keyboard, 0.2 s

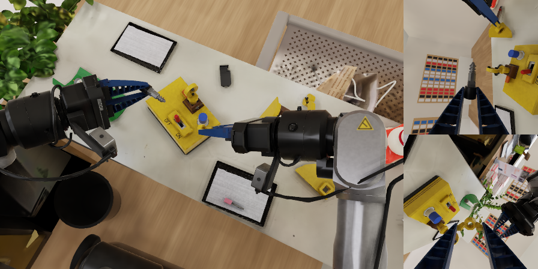R 17 592 188, -83 52 19, -55 -75 -37, 41. L -118 545 256, 89 23 39, -10 94 -32, 20. Camera 758, 0 96 29, 100 0 0

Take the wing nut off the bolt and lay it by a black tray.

R> d28 f30 s8 k9 e1 l17 x41 L> x20
